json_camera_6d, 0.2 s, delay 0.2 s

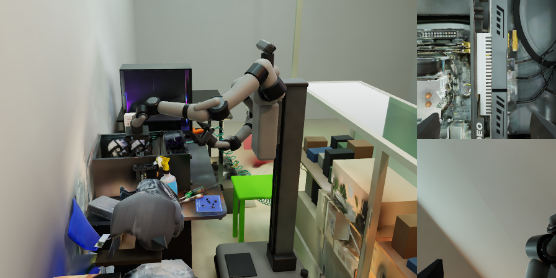R -71 -60 1965, -73 -61 -31, -51 78 -36, 64. L -325 29 1830, -7 75 66, 99 -4 15, 58. Camera 863, 0 -94 -34
{"right": {"position": [-0.071, -0.060, 1.965], "rotation": [-0.467, 0.107, 0.878, -0.506, 0.782, -0.364], "gripper": 0.064}, "left": {"position": [-0.325, 0.029, 1.830], "rotation": [-0.137, -0.663, 0.736, 0.988, -0.042, 0.146], "gripper": 0.058}}

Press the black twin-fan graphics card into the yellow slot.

{"right": {"position": [-0.071, -0.060, 1.965], "rotation": [-0.467, 0.107, 0.878, -0.505, 0.783, -0.364], "gripper": 0.064}, "left": {"position": [-0.323, 0.030, 1.830], "rotation": [-0.143, -0.664, 0.734, 0.988, -0.053, 0.144], "gripper": 0.060}}
